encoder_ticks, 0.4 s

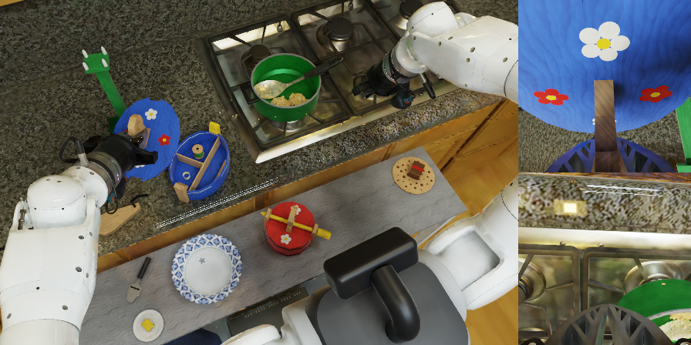R joints 80 -71 -99 -103 -26 -44 -9, 451 -311 197, 35 4 -94, -3 100 3, 0. L joints -88 -42 95 -108 63 -13 23, 536 226 264, 69 -47 -55, 56 83 0, 14. Camera 1 194 977, 42 -20 -89, -43 -90 0
2963,1239,921,871,1749,1550,1940,0,1045,1568,3131,815,2767,1904,2304,14

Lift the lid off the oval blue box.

3086,1290,827,809,1448,1574,1830,0,1123,1547,3139,1001,2734,1821,2329,0
